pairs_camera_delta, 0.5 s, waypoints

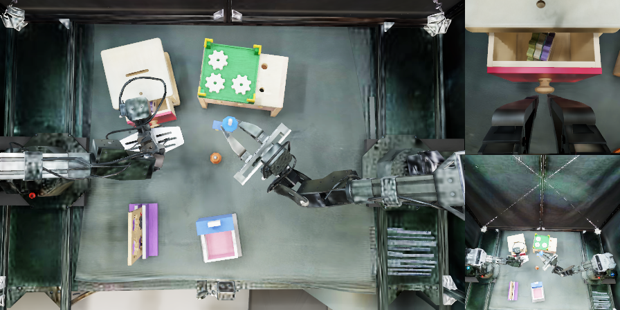R -8 -62 669, -75 -67 3, -67 74 -5, 17. L -201 -60 821, -14 -40 91, 97 -25 4, 10. Camera 884, 2 -6 -100

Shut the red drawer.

R: position x=+0 y=+0 z=+0 grip=-17 | L: position x=-4 y=-19 z=+0 rotation rx=+0.0 ry=+0.2 rz=+0.5 grip=-1
